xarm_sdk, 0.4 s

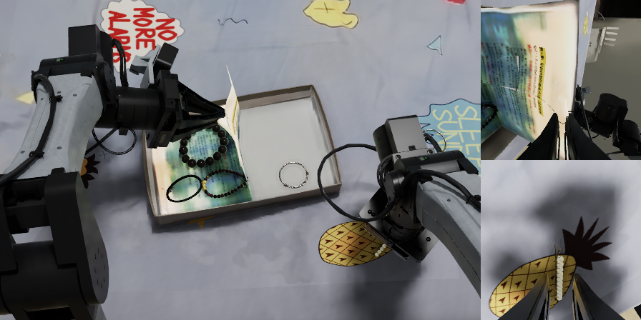R 240 -174 290, 3 -2 -100, -68 -73 0, 23. L 394 79 411, 11 -90 -42, 11 -41 91, 8. Camera 0 18 1122, 41 3 -91, -3 -100 -5
right.set_servo_cartesian([239.7, -174.1, 290.2, -179.9, -2.2, -43.1])
right.set_gripper_position(201)
left.set_servo_cartesian([394.2, 78.9, 411.0, 114.8, 3.3, 8.6])
left.set_gripper_position(72)

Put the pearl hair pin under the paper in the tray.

right.set_servo_cartesian([239.0, -171.0, 274.1, -180.5, -1.6, -43.2])
right.set_gripper_position(211)
left.set_servo_cartesian([394.0, 78.9, 410.9, 114.8, 3.3, 8.6])
left.set_gripper_position(24)
